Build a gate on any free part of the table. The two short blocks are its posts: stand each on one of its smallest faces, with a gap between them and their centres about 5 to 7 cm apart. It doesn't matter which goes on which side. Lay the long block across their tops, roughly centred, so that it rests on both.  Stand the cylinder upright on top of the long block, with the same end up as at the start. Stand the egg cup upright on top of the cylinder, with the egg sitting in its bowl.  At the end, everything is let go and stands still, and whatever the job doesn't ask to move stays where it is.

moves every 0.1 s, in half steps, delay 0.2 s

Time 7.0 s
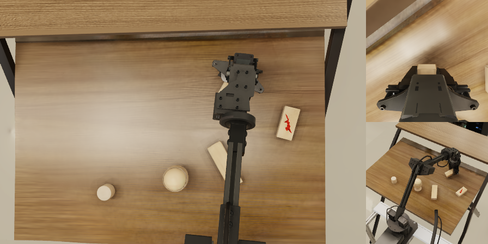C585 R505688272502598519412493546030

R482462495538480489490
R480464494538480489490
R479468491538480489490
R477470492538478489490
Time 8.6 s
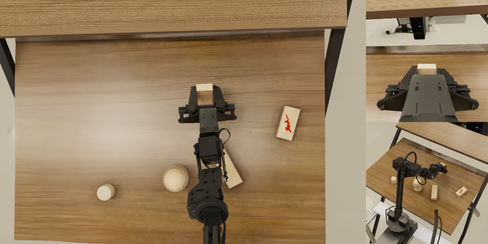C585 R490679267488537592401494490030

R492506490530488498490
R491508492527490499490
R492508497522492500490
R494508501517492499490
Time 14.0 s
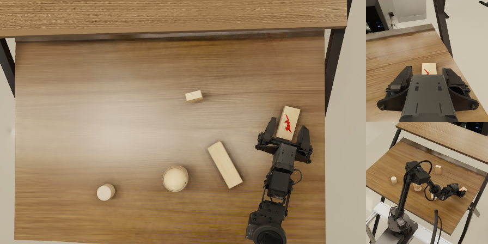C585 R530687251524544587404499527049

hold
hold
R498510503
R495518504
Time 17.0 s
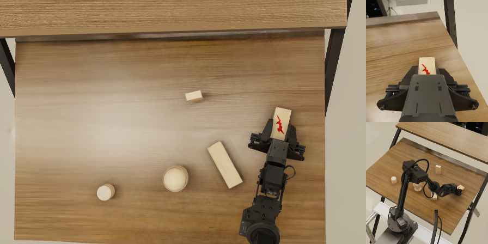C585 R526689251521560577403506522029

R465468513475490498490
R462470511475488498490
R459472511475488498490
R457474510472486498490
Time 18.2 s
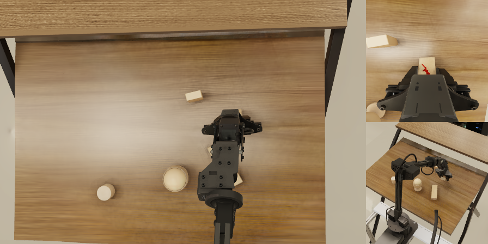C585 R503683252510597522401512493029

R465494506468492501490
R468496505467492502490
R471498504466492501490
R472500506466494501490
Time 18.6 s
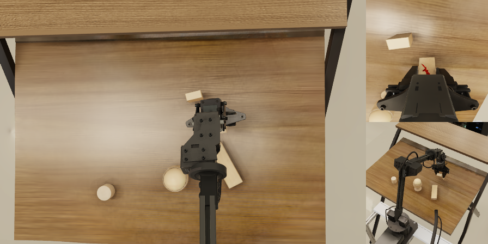C585 R496682252509600497402508484029

R475500505467494502490
R478502504467494502490
R482504502470496502490
R483506503473496501490
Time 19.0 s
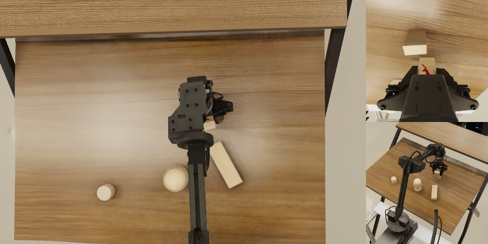C585 R491682252509596473402504479029

R486508503478496500490
R489510502484498502490
R494512501492500502490
R499510502
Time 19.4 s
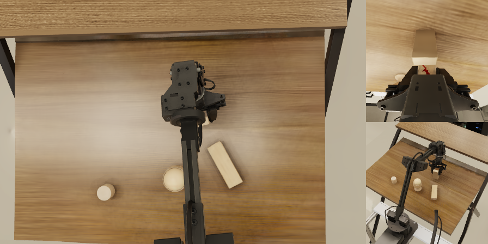C585 R489685252510590458403500476029

R499510502
R499510502
R499512502
R499506502
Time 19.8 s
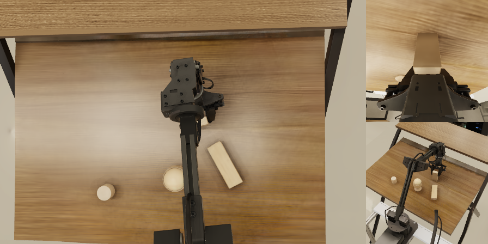C585 R489687252510589456403500476029

hold
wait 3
R499502502502500501514
R499502502502500501511
R500500500502500501509
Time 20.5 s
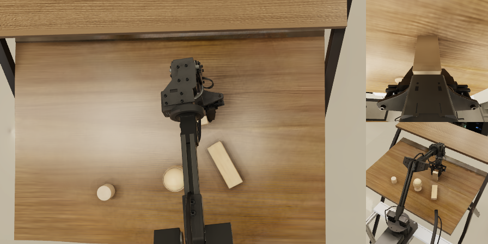C585 R489688253510590457403500476030

R502496497
hold
hold
R499472504500500500510
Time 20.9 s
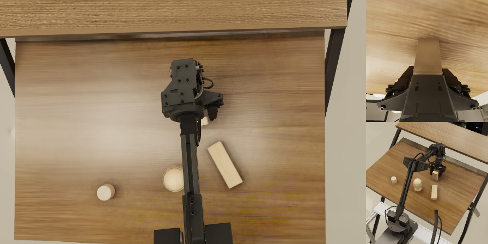C585 R488688253510590458403499476039

R499448509500502500510
R502446508506500502506
R507450507512498503500
R513456494520494506500
R516462484528492509500
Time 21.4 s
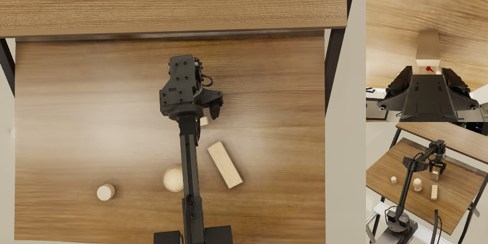C585 R488681253509591459403499475048

R522466471531492511500
R524470463533492512500
R527480456533492512500
R528488454531492511500
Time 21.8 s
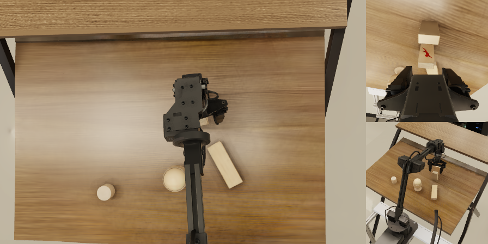C585 R491676249505597478406497467048

R529500452531492511500
R529508452533492512500
R528518454531492511500
R526522462528494509500
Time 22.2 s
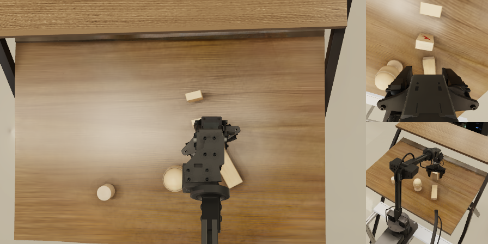C585 R495678240497600499409497458048

R519516474519498508500
R515514481516500506500
R512516489516498506500
R512518486514498504500
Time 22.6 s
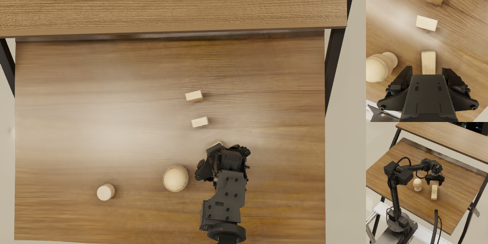C585 R498682234491599514412498453048

R509508494508500503500
R506504494
R504508498
R504512498504502501500
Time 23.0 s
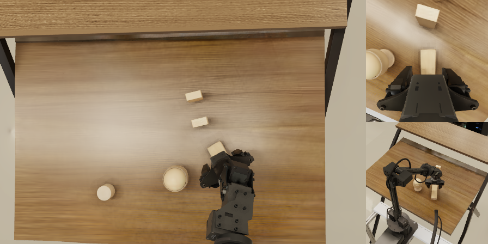C585 R499685232488597519413499451048

R505514496
R506514494
R507512497
R504508498
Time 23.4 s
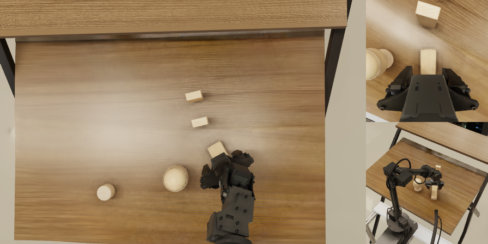C585 R499687232488597522413500451048

R503504499
R503502499
R504500501
R503502499
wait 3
R500510500499498502500
R503518499
R504522498
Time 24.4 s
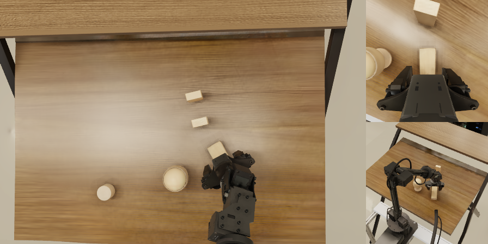C585 R500688232487597522413500451048

R501514498
R498512499
R500514500
R499516497
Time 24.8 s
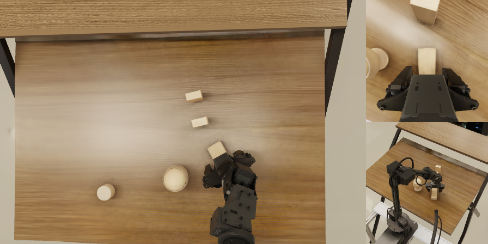C585 R500692232487597521413499451048

R498510499
R498508499
R500508500
R500506500500500500460
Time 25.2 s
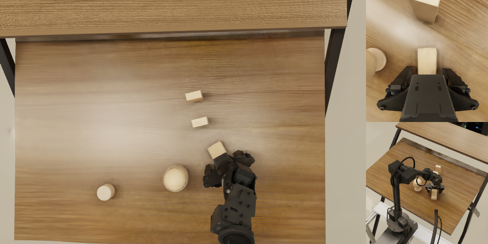C585 R500693232487597521413499451048

R500502500500500500460
R498500499500500500465
R499500502500500500471
R500500500500500500470
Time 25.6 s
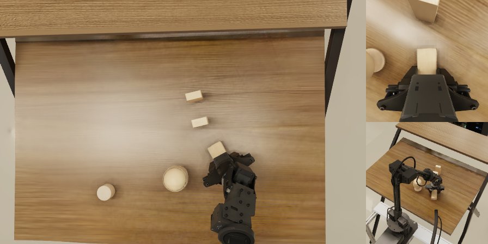C585 R500694232487597521413499451031

R500500500500498500470
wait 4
R499476502
R499450504
R496422514503502499490
R492400531509506497490
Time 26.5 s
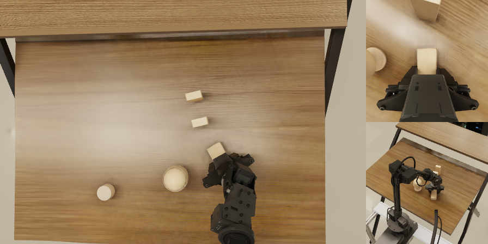C585 R500692230486597517413496451031

R480404552507510497490
R467418567504512498490
R463446574502510497490
R462472571502510497490
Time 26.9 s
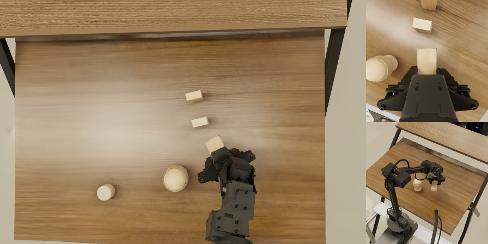C585 R497675239488597521408498460031

R464488560499508497490
R468498555499508497490
R471504550501510498490
R476506539501508498490
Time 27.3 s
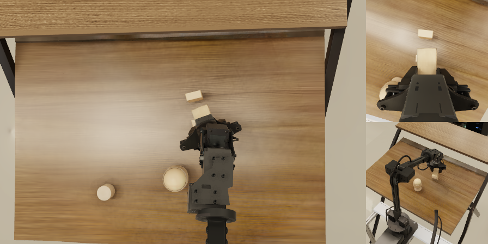C585 R491672251491597523405499468031

R482510531501504498490
R488514526504504498490
R491514521
R493504514
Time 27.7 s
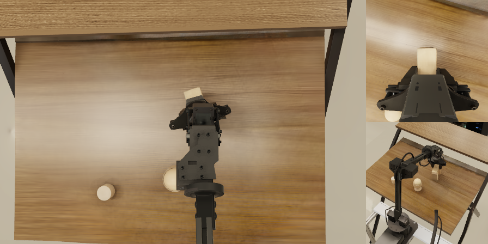C585 R488675257492597522404498473031

R494504508
R496506507
R496510502
R494512501
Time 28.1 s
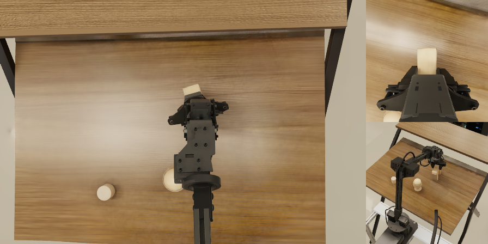C585 R488677258492597524404499474031

R496512499500500500490
R497512498
R496506499
hold
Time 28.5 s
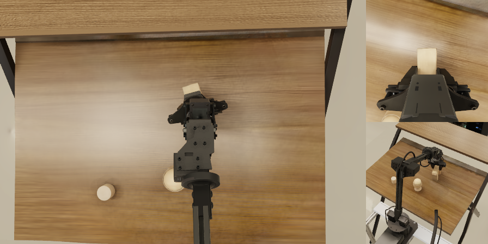C585 R487679258493597524404499474031

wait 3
R498500499500498500514
R497500501500500500510
R498502499500500500508
hold
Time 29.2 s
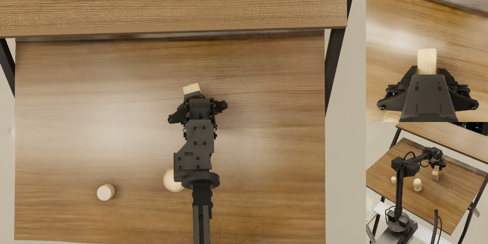C585 R487679258493597524404499473040

hold
hold
R502474501502502501509
R499450502503502502509
R494448498514504507506
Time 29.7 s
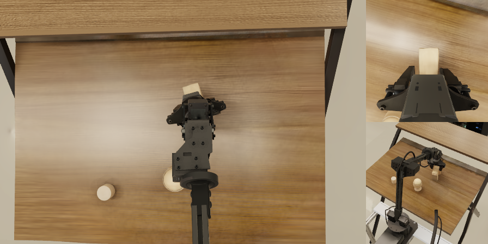C585 R487679258492597524404499473043

R488450499526504512500
R483462489529508517500
R483474482530514520500
R478478476529514522500
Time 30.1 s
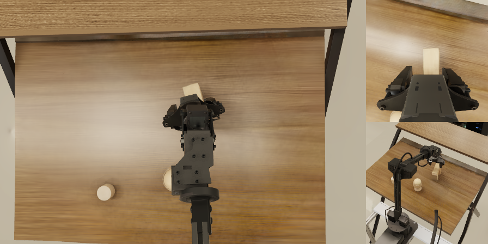C585 R485672257487592536403495477049

R470482473529514522500
R462484467532512521500
R456488461530512520500
R447494453529510517500
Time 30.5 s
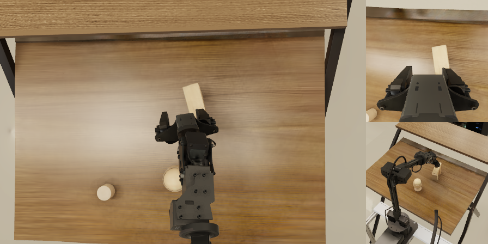C585 R479669252478578559402482487049

R442498450528510516500
R438500445524506514500
R437502446521504512500
R455502463513500506500
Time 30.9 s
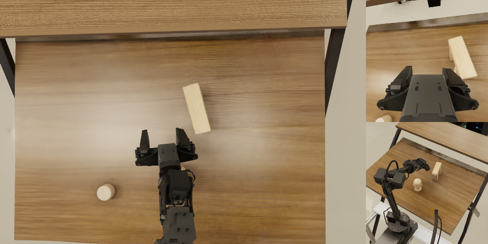C585 R468670243477563574404475491049

R455508463512498501500
R453514459514502500500
R456516461508496498500
R453516459509496497500
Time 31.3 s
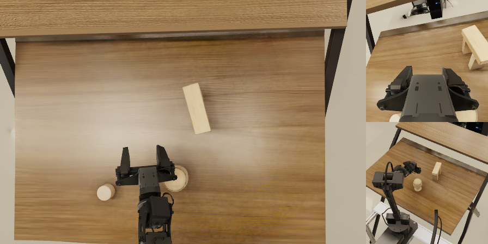C585 R461671237478555580404473492049

R452518456516502494500
R460518463509496494500
R457518464511496491500
R459512468518504491500
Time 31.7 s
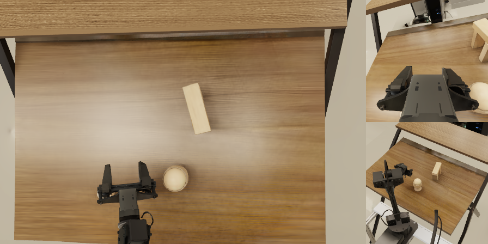C585 R453673230478549584403477489049

R461516469511500491500
R466516472512502489500
R471510478518508488500
R467514478516504487500
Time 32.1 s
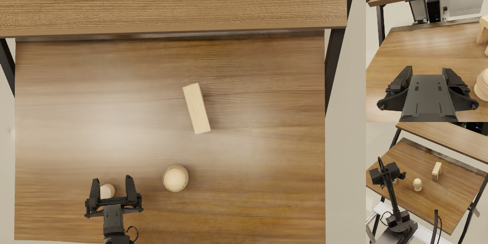C585 R449676225487541590401485493049

R472512481513504487500
R478512486512506489500
R481510489510506492500
R484508492509504494500
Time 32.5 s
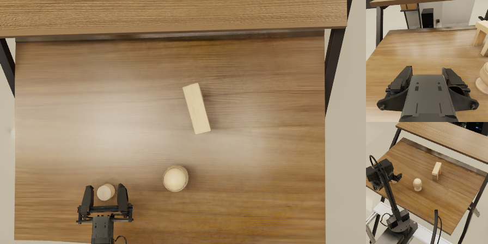C585 R444679221496532595400495497049

R487508494506504494500
R489512495504504493500
R491512496504502493500
R491508496505502496500
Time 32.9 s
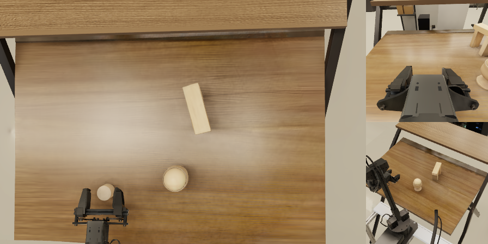C585 R443680220499528596400499500049

R494504498
R493500500
R494498501
R494498501
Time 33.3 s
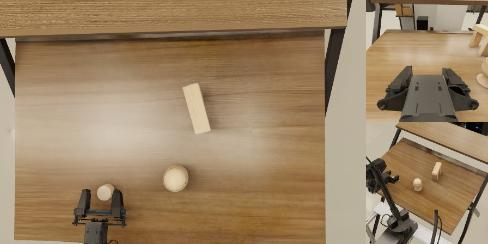C585 R443682220501526596400502500049

R497498501
hold
hold
R496514499501498503500
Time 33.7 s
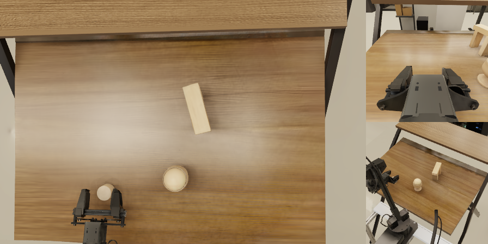C585 R442681220501526596400502500049

R493526500
R496524499
R496518499
R497516501
R498518499
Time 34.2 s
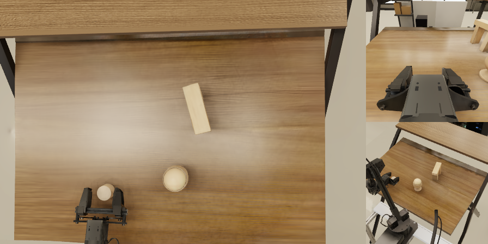C585 R442686220502527596400501501049

R498514499
R497512501
R496512499
R497512501
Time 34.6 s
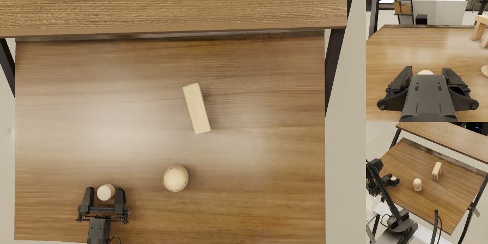C585 R442689220501527596400502501049

R496510499
R496508499
R497504501501498503460
R497502501499496502460
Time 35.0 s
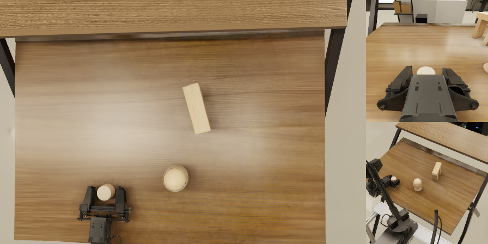C585 R442691220502527596400502501049

R497500501500498500465
R500500500500498500472
R498500499500498500472
R498500499500498500472
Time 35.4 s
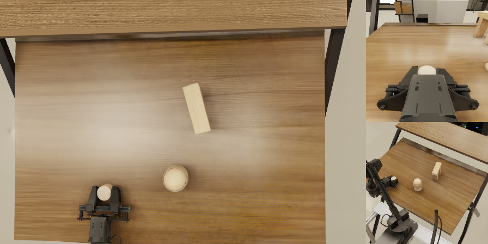C585 R442691220501526596400501501029

hold
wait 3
R511480505499504502490
R519460511499508502490
R539440528499518502490
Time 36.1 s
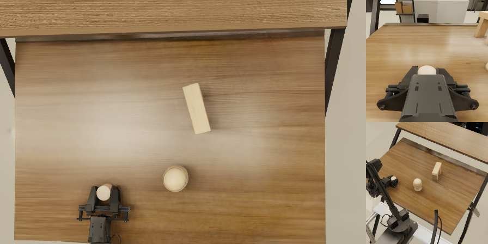C585 R441690220500526597400500500029

R557432545499528502490
R573432560499538504490
R577434568498540506490
R572448562500538507490
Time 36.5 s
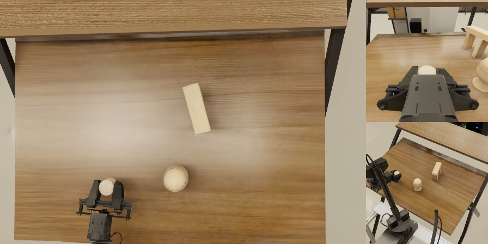C585 R450678227513525596401501513029

R564458555503534507490
R559468549501530503490
R560470550498530503490
R560472550498530503490
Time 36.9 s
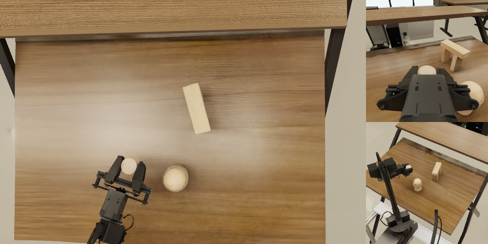C585 R462670237533525591406501534029

R560476550498530503490
R562484551498528503490
R564492552498528503490
R565498550497530501490
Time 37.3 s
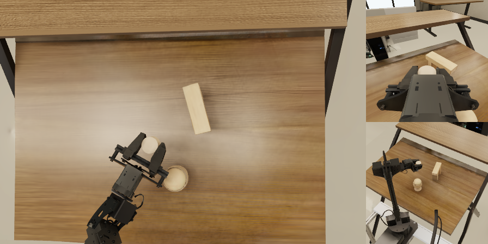C585 R473665247549526583414500550029

R560508547497528501490
R553510540499522502490
R545510533501518503490
R529508522499512502490
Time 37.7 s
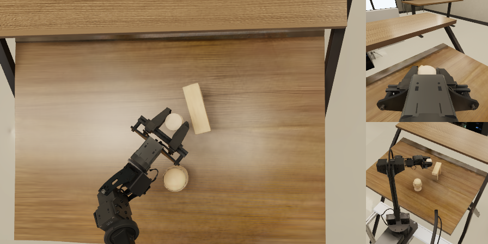C585 R483665255562526574423500564029

R521514516497508501490
R517518514497508501490
R520518513496508499490
R513512509497506501490
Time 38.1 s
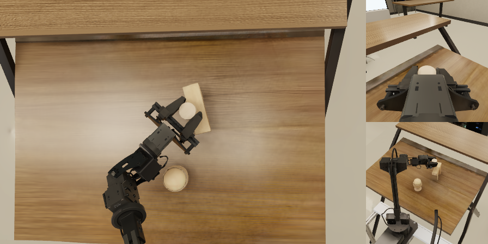C585 R487667259566526570427500569029

R509512504
R506516502
R504518501
R506520499
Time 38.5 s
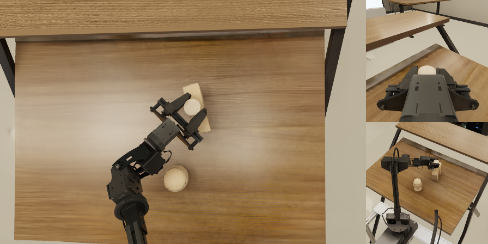C585 R489669260568526569429502570029

R506518499
R506512499
R504506501
R504502501
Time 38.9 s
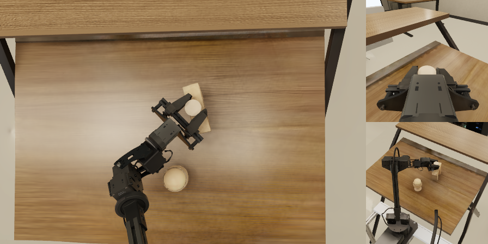C585 R489672260568527568429501571029

R504502501
R504504501
R504502501
R504504501
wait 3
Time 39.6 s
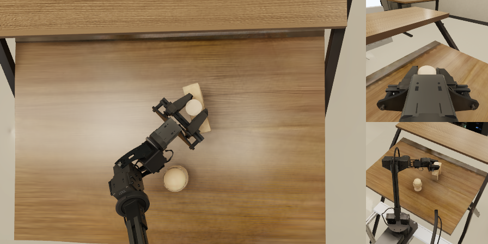C585 R489672260569527568429501571029

hold
R500502500498498499514
R500500500500498500511
R500500500500500500510
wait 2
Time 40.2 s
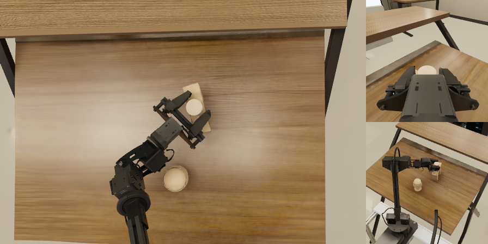C585 R489672260568527568429501571039

hold
R487476487500500500510
R475452476501502498510
R465446459503500499506
R458448448
R463458447
